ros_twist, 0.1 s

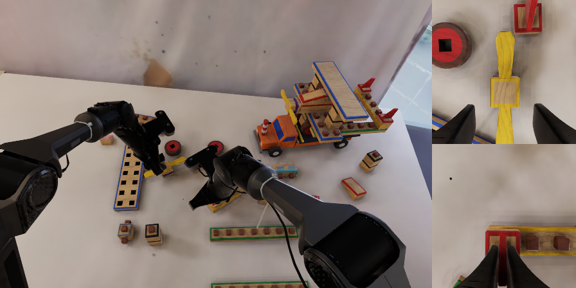R 345 11 68, 19 18 -97, 69 -73 0, 5. L 427 184 74, 17 -21 -96, -80 -60 -1, 49. Camera 2 -36 733, 60 8 -79, 13 -99 0

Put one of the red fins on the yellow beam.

right_twist: {linear: {x: 0.000, y: 0.000, z: -0.007}, angular: {x: 0.00, y: 0.00, z: 0.00}}
right_gripper: {position: 0.000}
left_twist: {linear: {x: 0.000, y: 0.000, z: 0.000}, angular: {x: 0.00, y: 0.00, z: 0.00}}
left_gripper: {position: 0.050}
